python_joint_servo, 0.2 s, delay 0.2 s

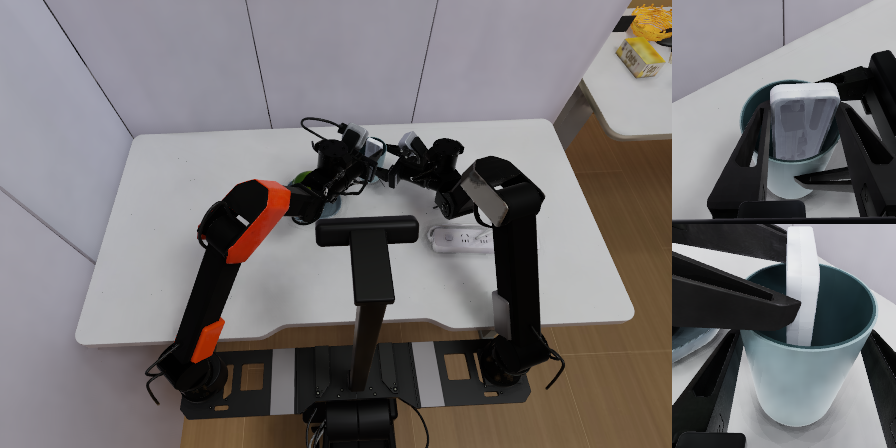R joints 16 127 -53 -68 39 -8, 467 -83 80, 56 82 -12, 83 -56 1, 69. L joints -44 126 -79 -39 4 1, 457 -73 123, 75 -61 -24, -63 -78 0, 41. Camera -174 31 833, 51 -1 -86, -4 -100 -1
right.servo_j([0.282, 2.220, -0.929, -1.183, 0.676, -0.142])
right.gripper.move(0.069)
left.servo_j([-0.774, 2.204, -1.379, -0.689, 0.075, 0.019])
left.gripper.move(0.041)

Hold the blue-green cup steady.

right.gripper.move(0.060)
left.servo_j([-0.772, 2.202, -1.375, -0.691, 0.077, 0.016])
left.gripper.move(0.026)
